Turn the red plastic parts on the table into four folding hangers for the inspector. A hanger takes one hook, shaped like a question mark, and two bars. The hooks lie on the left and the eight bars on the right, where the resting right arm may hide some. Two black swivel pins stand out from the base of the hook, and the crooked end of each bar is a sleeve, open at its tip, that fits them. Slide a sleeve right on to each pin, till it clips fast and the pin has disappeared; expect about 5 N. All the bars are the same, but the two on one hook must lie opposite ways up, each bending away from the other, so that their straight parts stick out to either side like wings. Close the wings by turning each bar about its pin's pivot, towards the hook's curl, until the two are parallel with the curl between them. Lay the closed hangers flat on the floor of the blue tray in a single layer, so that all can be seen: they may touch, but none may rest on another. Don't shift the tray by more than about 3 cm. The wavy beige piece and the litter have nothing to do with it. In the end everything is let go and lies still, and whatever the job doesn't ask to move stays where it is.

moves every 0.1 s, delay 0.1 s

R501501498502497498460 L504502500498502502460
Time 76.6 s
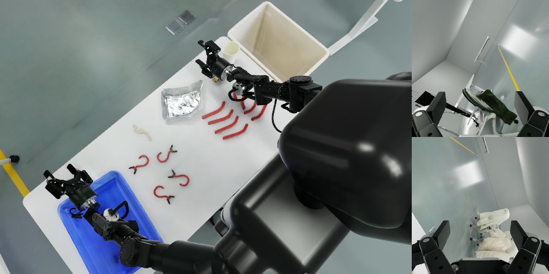C575 R495730408430515569514408535087e578685336 L375716288429496570469412463088e462682221

R502502495504495497460 L508503501495503504460
R506506490507492495460 L516507500492505507460
R508509485509489493472 L522510499490507509467
R512512483510487492484 L523513497488508510479
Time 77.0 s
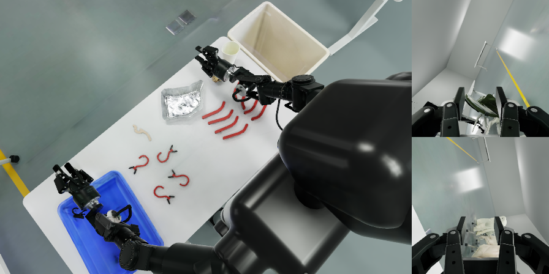C575 R495731405424514563506404529039e580686337 L381718289434496575475407473038e462682219

R513512482511487491494 L524513497488509510491
R514513482511487491500 L523513496487509510500
R514512481510487491500 L523513496487509510500
R514513481510487491500 L522514495487509510500
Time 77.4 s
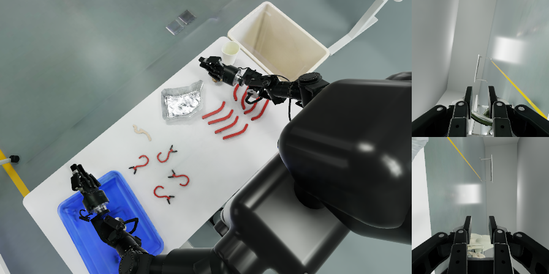C575 R500736395414516548488401511029e588685339 L393724289447502585489401496024e463682211

R514512482510487491500 L522515495487509509500
R514512482510487490500 L521513495488510509500
R514511482510487491500e517499502 L520512495487510509500
R515511483510487491500e516499501 L519513494487510508500
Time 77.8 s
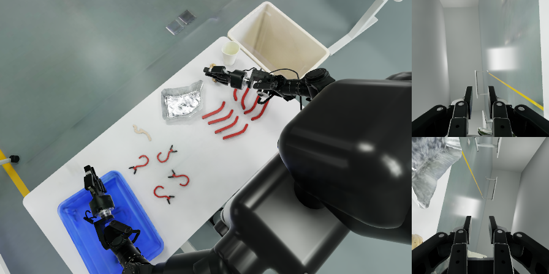C575 R504739388408521534476403494029e593684341 L402730288457511590502401513024e464681206

R516513484509488491500 L519512495487511509500
R515512484510487490500 L516511494487510509500
R514511484510487490500 L517511495487511508500
R513510485510486491500 L516511494487511508500
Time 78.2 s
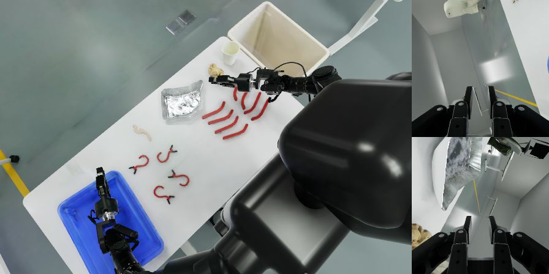C575 R510745379407531518465411472029e599682343 L412737286472526592520407532024e462678201

R513510485510486491500 L515510495487511508500e500494489
R513509486509487490500 L515509496487511508500e500494490
R513509486509487490500e510492505 L517513493487511507500
R513508487510486491500e509493504 L515511493487512507500
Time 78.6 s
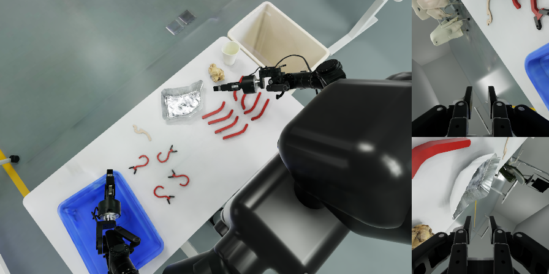C575 R514749372409542505461420455029e601678346 L418742284482539590534416543024e461675198

R513509487509487491500 L512508495488512507500
R513510486509487490500 L512508496488512507500
R512508487509486491500 L513509496487513506500
R512508488509486491500 L513508496488513506500
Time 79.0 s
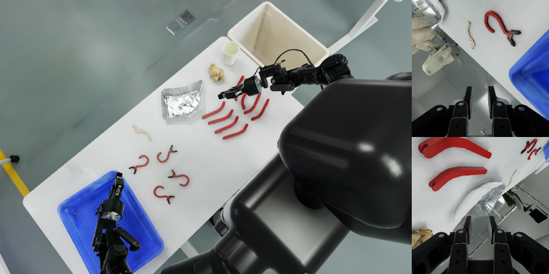C575 R519753366416554493462433436029e604675348 L425748281493555584550429550024e458670197

R511508489509486491500 L511507496488513506500
R511507488509486491500 L511508496488513506500
R511507489509486490500 L510507497489513506500
R511507489509486490500 L511507496489514506500
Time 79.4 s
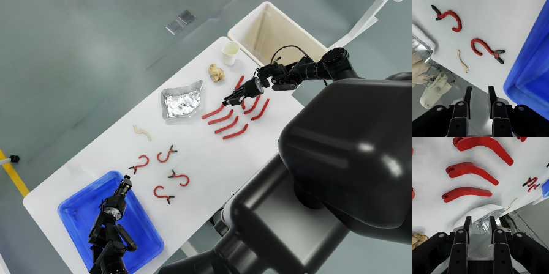C575 R524757360427567485469447421029e603670351 L430752277503569572566444550024e456666199

R510506490509486491500 L510507496489514506500
R510506490508486491500 L509507497489514505500
R509506490508486491500 L509507497489514505500
R509505491509485491500 L508507498490515505500
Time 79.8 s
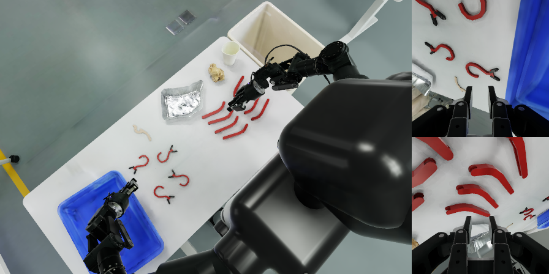C575 R528761355441579480480462410029e601666353 L434757273511581558579458544024e453663202

R508505491509485491500 L509507498490515505500
R507505491508486491500 L508506498490515504500
R507505490508485491500 L509506498491516504500
R507505491508485492500 L507506499491516505500
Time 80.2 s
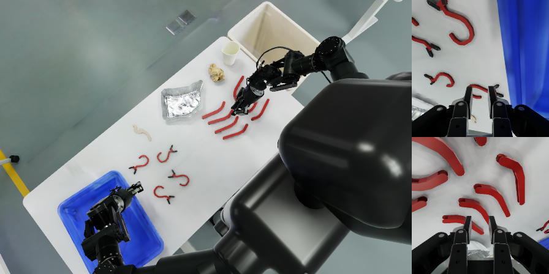C575 R533764350460589480498477403029e596662355 L438761269517591539591471528024e451662209

R506504492508485492500 L508506499491516504500
R506504493508485491500 L507505500492516504500
R504504493508484491500 L506505499493516505500
R504504493508484492500 L506505499493517505500
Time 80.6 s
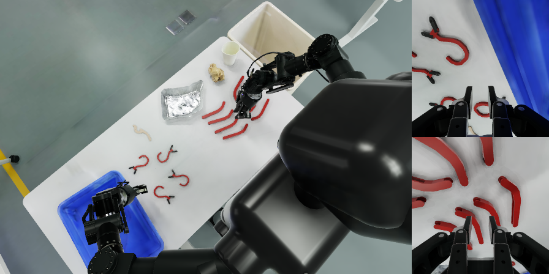C575 R537766347477596484518488402029e590660356 L440764266518596522598480509024e450661216

R503503493508485492500 L506504499493517504500
R504503494508485492500 L505503500495517504500
R502502495507485493500 L503503500496516504500
R501501497504490495500 L503502501497510503500
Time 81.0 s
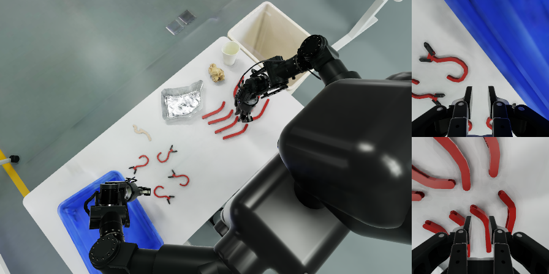C575 R539768345491599492537496407029e583659355 L441766264516598509598486486024e449660222

R501501497505490495500 L503502502497511503500
R503502498508486492500 L503503498496516505500e499492516
R501501496508484492500 L503502501498518505500e498489516
R500501496507484492500 L501499505499518506500
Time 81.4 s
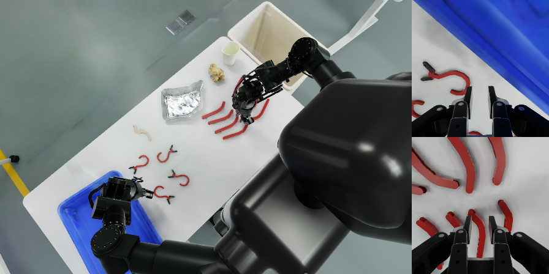C575 R540769344502600501553500415029e575658353 L441767263511599501594490467024e449658227

R501501497507484492500 L500500503499517506500
R499500498507485493500 L502500502500517505500
R499500498506488495500 L501500501501513505500
R499500499505491496500 L500499502501510504500e499489511
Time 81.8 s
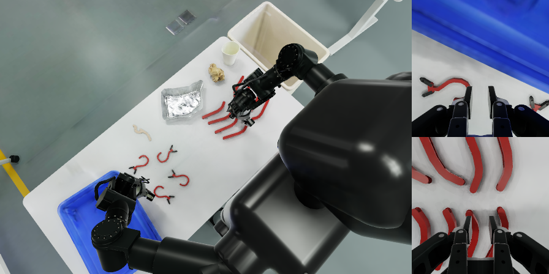C575 R542770343510599510568501426029e568658350 L440767263503600499586497448024e449656230

R499500500502495498500 L499500500500505502500e500490511
L499497507
L500499504
L500499501
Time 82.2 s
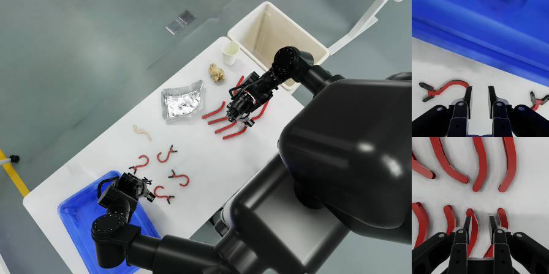C575 R541770343512598514572501431029e565658348 L440767263500600499582499443024e449653232

hold
hold
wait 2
R503500493 L506503501
R506499486 L512507503
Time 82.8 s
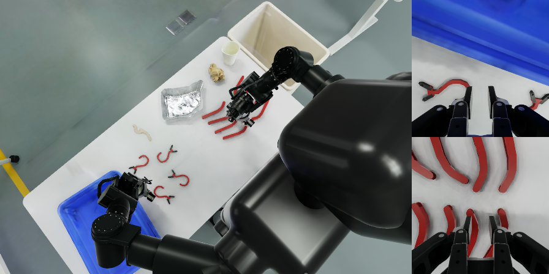C575 R541769343512598514573502431029e565658348 L440767264500600499582500443024e449654232

R507500480 L516509504
R507500481 L517510504
R507501482 L515510503
R506502484 L513509502
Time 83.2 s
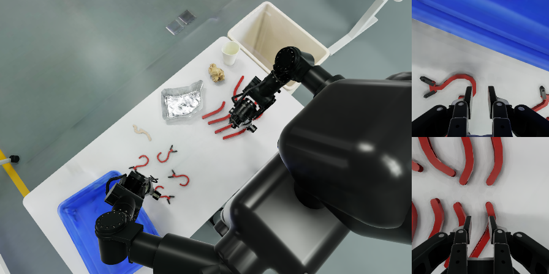C575 R544769337512598514573501431029e566659349 L445770265500600499582500443024e450656234

R504502490e495499497 L508505501
R503503493e493499496 L506506501
R501504494 L505508501
R501504494 L504506501
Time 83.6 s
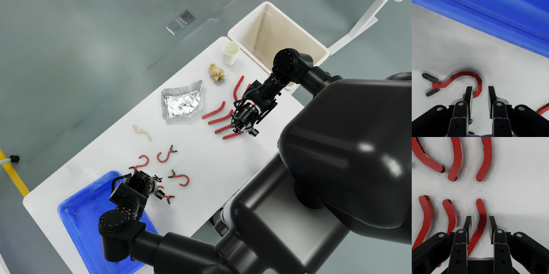C575 R545771333511598514572502431029e565660348 L448773266500600499582500443024e451658235

R502505496 L503505501
R501505499 L502506501
R501506498 L502507500
R501506498e494502495 L501506500
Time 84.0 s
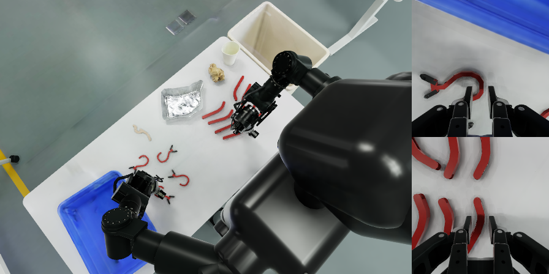C575 R545772332512598514572501431029e565661347 L449775266500600499582499443024e452660235

R501506498e494502495 L501506500
R498504500 L501505500
R499503500 L502504499
L502502499
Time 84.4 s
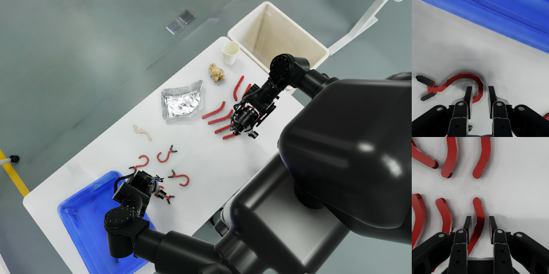C575 R545774332512598514572501431029e563662346 L448777266500600499582500443024e452662236

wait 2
L501501500
R500502499 L501502500
R500502500 L500503500
R501502500 L500503500
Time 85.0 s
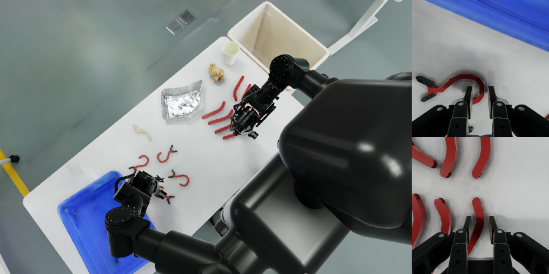C575 R546775332512598514572501431029e563662345 L449778266500600499582499443023e453662236

R501502500 L500502500
R500502500 L500502500
R500502501 L499502500
R500502501 L499502500
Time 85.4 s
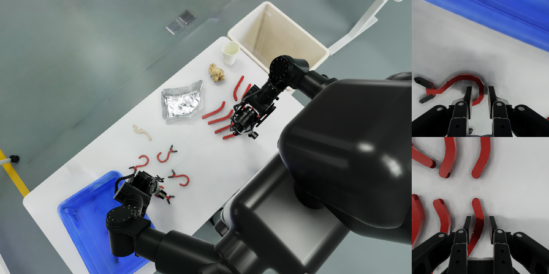C575 R546776332512598514572501431029e563663345 L449778266500600499582499443023e453663236

R501502501 L500503500
R501502500 L500503500
R501502500 L500502500
R500502500 L500502500
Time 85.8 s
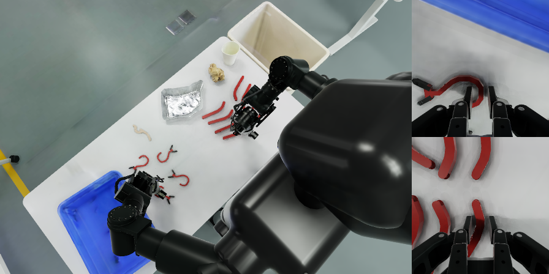C575 R546776332512598514572501431029e563663345 L448779266500600499582499443023e453664237

R500502501 L500502500
R500502501 L500502500
R500500500 L500500500
R500500500
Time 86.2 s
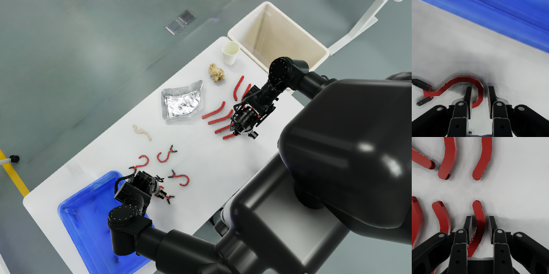C575 R546777333512598514572501431029e563664345 L448779266500600499582499443024e453664237

L500499500
L500498500
L498499500
L497500500
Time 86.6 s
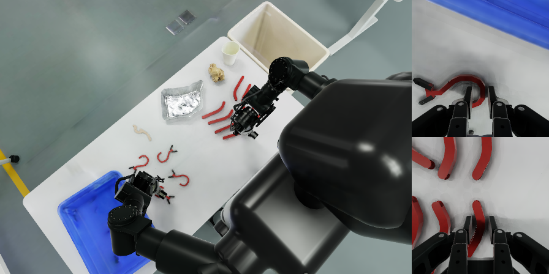C575 R546777333512598514572501431029e563664345 L449779266501600499582499443023e453664237

R500499499 L497500500
R500499499500500500471 L498500500500500501477
R500499500500500500471 L499500500500500501477
R499500501500501500484 L500500500500500500490
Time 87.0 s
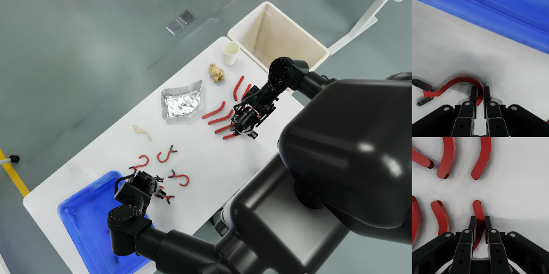C575 R546777332512598514572501431015e563664345 L448779266500600499582500443010e453664237

R500500500500501500487 L500500500500500500494
R500500499500500500487 L499500500500500500494
R500500499500500500487 L499500500500500500494
hold
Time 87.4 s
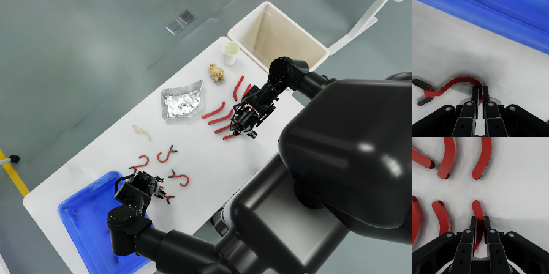C575 R546777332512598514572501431013e563663345 L448779266500600499582500443008e453663237

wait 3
R500491500 L500493500
R500481500 L500486500
R499477502501503501490 L502482503500497500494
R498478503502506501490 L506480505500496500494
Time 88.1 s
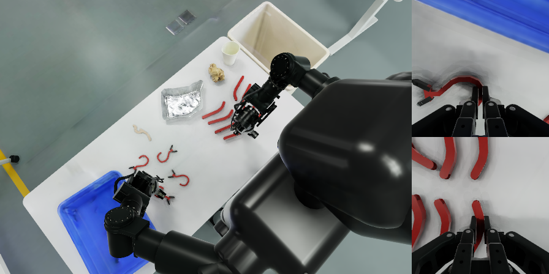C575 R546771332512598514571501429013e565660347 L449775266500600498583499444008e452660236

R498481504502511502490 L510481506500495500494
R497483504503515503490 L511482507500494499494
R498484505503517503490e504489506 L513484508500493499494
R499486503502517503490e500487504 L514485508500492499494
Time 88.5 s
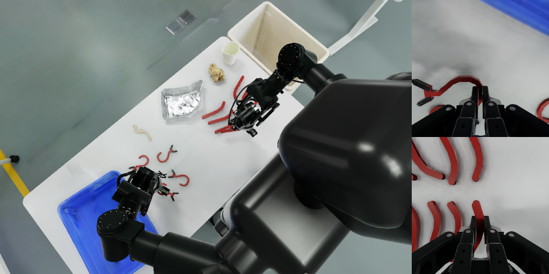C575 R545764333512598515557505418013e568658350 L454769268502600498587498450008e450657234

R495485508504516504490 L515486508500492498494
R495485505504517504490 L514487508499491499494
R498486504503518503490 L515487508499491499494
R498487504502518503490e495484502 L517488508499491498494e500493506
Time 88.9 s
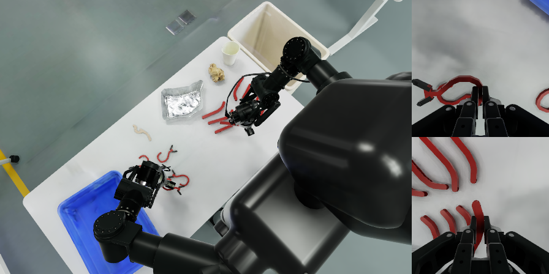C575 R543758335511598517533512407013e570654352 L461763272504600498592496462008e450656234

R497488505503518504490e490479500 L517489507499491498494e500492509
R493485508505516504490 L515486512500491499494
R494486505503517504490 L516487512500491498494
R494486506503517504490 L517489509499491498494
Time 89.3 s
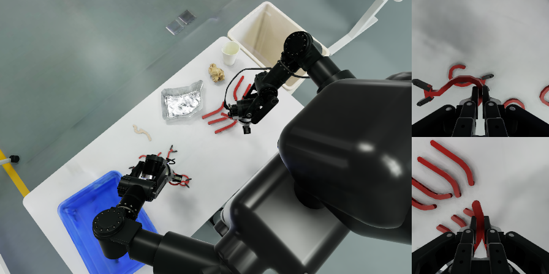C575 R541753336511598517502516401013e568647352 L469757276507600498597493478008e450654236

R496486507504517504490e481469493 L518490508498490498494e502491513
R493485507504517504490 L518490509499490498494e502486517
R493485507503516504490 L514485516501491499494
R494485507503517504490 L516486513500491498494
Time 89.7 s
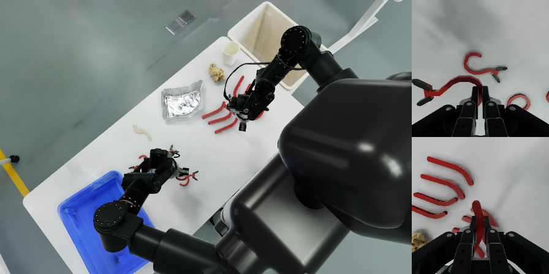C575 R540748338511598517478519404013e564639351 L476753279510599497599490492008e451652240

R495486506503517504490e489477491 L517488512499490498494
R494486507504516504490e490478491 L517489512499490498494e505484519
R494485506504516504490 L517488513500491498494e506479521
R495485506503517504490 L515485517501491499494
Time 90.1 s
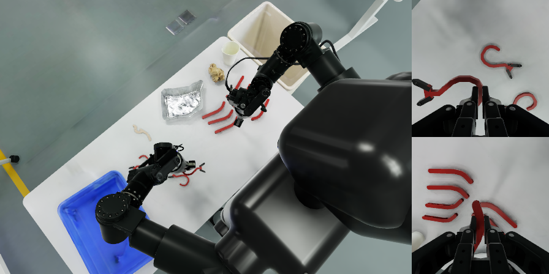C575 R538742341511598518450521416013e561630348 L484748284515599498598486510008e452648245

R495486505502518504490 L515487514500490499494
R495486507503518504490e496482493 L516488512499490498494e508484517
R496486507503518504490e497482493 L516488512499490498494e510481519
R495485506503517504490 L515486516500491499494
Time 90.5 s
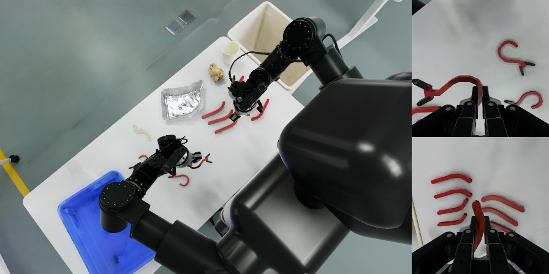C575 R537736342511598518427520434013e561624347 L491743289518598499595483526008e455642251

R495486505502517504490 L515487514500491499494
R495486505502517504490 L516488513499490498494
R496486506502518503490e497483491 L516488512499490498494e513481517
R496486506502518503490e497483490 L515488513500489499494e515477518
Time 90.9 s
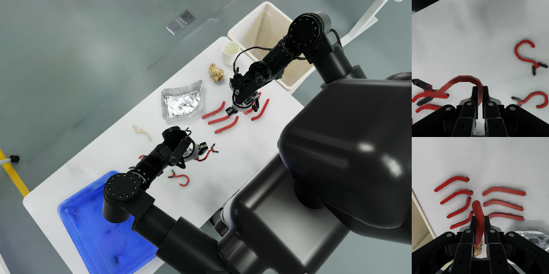C575 R536731344512598516412517457013e561619345 L498739294521598500589481542008e458638256

R493486507503517504490 L515485516500490499494
R495487506503517504490 L516487513499490498494
R496487505502518504490 L515488514499489498494
R496487504501518504490e498484490 L515489513499489498494e516482514
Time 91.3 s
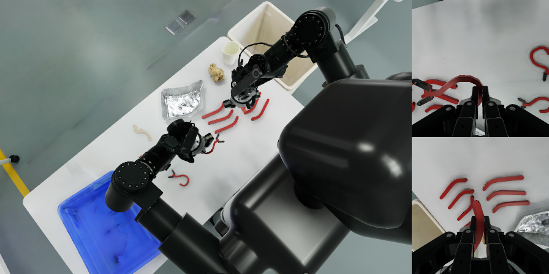C575 R535726346511598516403514478013e561615343 L504734300523597503581479554008e462633261

R496487505501518503490e496483487 L515489513500489498494e518479515
R494486507503517503490 L514486516500489499494
R496487505503518503490 L514487514499488499494
R497488504502518503490e500489492 L514488513499488498494
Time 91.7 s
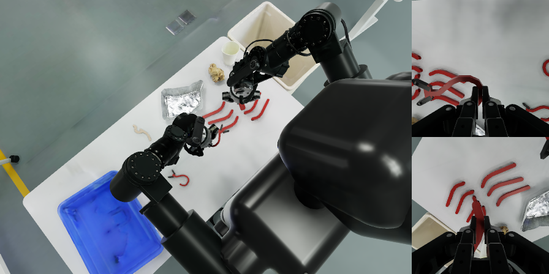C575 R534721347511598514401510509013e562610340 L511728307525597506567478570008e468627265

R496488504501518503490e498487489 L513490511499488498494e516485509
R495488506503517503490 L511491510499488498494e518483509
R496489505503518503490 L511489512500490499494
R497490503501518503490 L510491510500490498494
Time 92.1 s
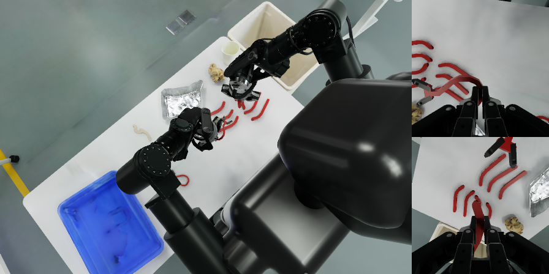C575 R533717348511599513406506533013e562606338 L516725311527596509554477581008e472623268

R496490503501518502490e498491491 L509493508500490498494
R497490502501518502490e495490488 L508494507499490498494e510492504
R496490504503517502490 L508494505499490498494e511491504
R497491503502518501490 L506494507500491499494
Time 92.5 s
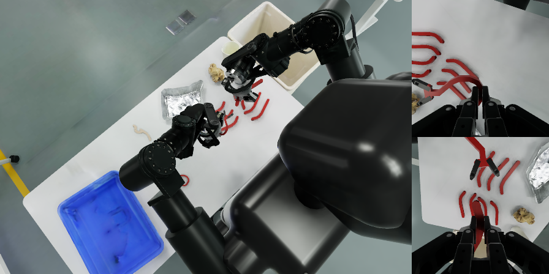C575 R533712348512599510420503560013e562604336 L520722315528595513538476589008e474621269

R496493501501518501490 L506495505499490498494
R496493501501518502490e495494490 L506496504499489498494
R497495500502515501490e493494487 L504497503499489498494
R497496502503511500490 L504497502499489497494
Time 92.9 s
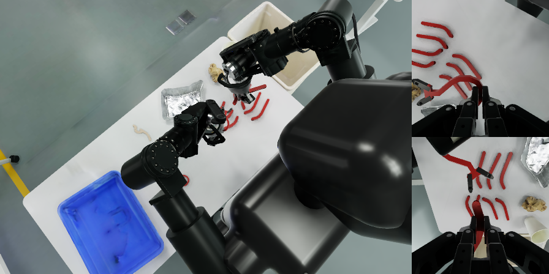C575 R532710348512599508439502579013e561603334 L522720318528595516523477594008e475620269

R497499499501507500490 L502498501499491498494
R496500498501504500490 L501499500499493498494e501497500
R497500498e492498489 L502500500500497499494
R499500500e493497490
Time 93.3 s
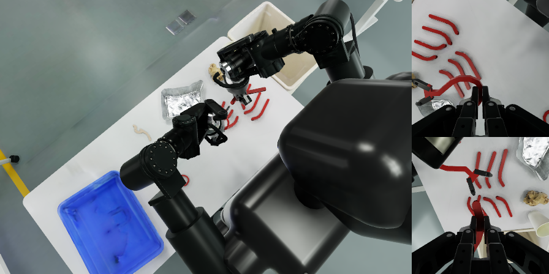C575 R531710347513599507445501583013e560602333 L522720319528594519513477597008e475620269

R500499503 L502499499
hold
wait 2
R499501499
R499502497500500501490
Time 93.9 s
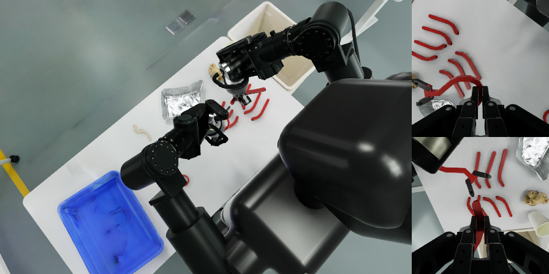C575 R531710347513599508445501583013e558602330 L522720319528594519513477596008e475620269

R497502496
R497502495
R497502496
R497502496
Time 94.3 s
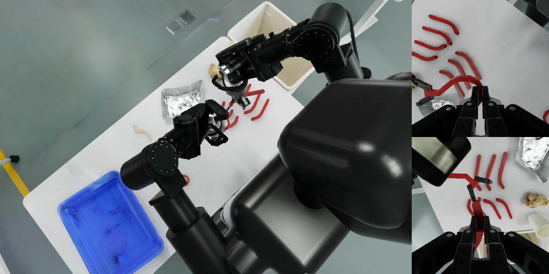C575 R530710345512599508445500583013e558602330 L522720319528594519513477596008e475619269

R497502496e494500493
R497502496e494500493
R497501497
R496502497
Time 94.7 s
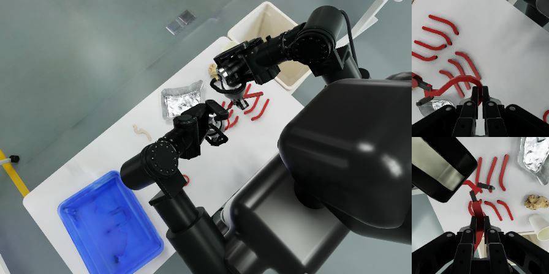C575 R529711343512599508445501583013e556602328 L522720319528594519513477596008e475619269

R497502497
R497502496
R496502495
R496502495
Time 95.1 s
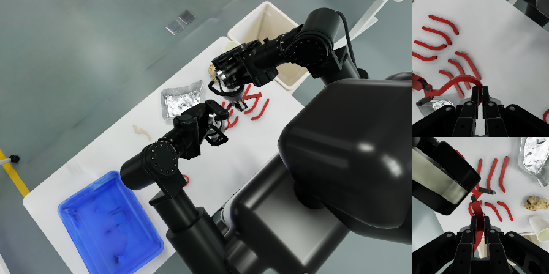C575 R528712342513599508445500584013e555603327 L522720319528594519513477596008e475619269

R497502496499500501490
R496502495
R495503494
R495503493498499501490
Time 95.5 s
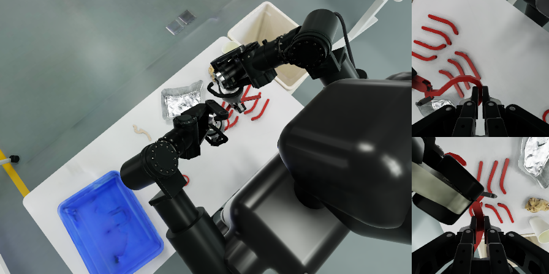C575 R526713340512599507445501584013e554603327 L522720318528594518513477596008e475619269

R496502494
R497501495
R497501495
R497501496
R497501496
R497501496
R497501496
R498500496
R498500496
R499500498499500500514
R500499500500500500514
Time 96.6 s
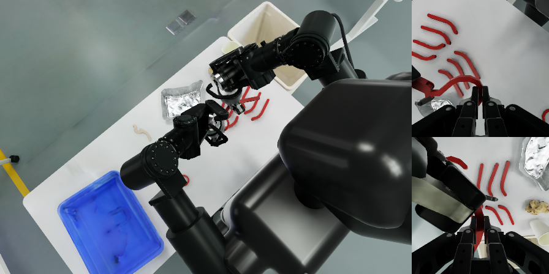C575 R526713340512599507445501583015e554603327 L522720318528594518513478597008e475619269

R499493500500499501510
R499487500499499502500 L498501499
R497489503497496506500 L498501499
R496493505495493509500
